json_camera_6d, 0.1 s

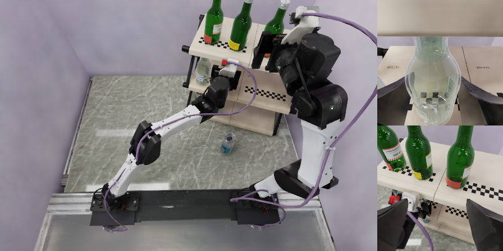R 239 -219 589, -2 -81 59, 100 -1 3, 85. L 163 -229 879, 30 -85 43, 95 27 -12, 61. Camera 949, 2 -51 -86
{"right": {"position": [0.239, -0.219, 0.589], "rotation": [0.018, -0.593, -0.805, 1.000, -0.005, 0.026], "gripper": 0.085}, "left": {"position": [0.163, -0.229, 0.879], "rotation": [0.013, -0.445, -0.896, 0.955, 0.272, -0.121], "gripper": 0.061}}

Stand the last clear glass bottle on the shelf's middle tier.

{"right": {"position": [0.239, -0.219, 0.589], "rotation": [0.017, -0.591, -0.806, 1.000, -0.006, 0.025], "gripper": 0.085}, "left": {"position": [0.164, -0.229, 0.876], "rotation": [0.012, -0.442, -0.897, 0.952, 0.280, -0.126], "gripper": 0.020}}
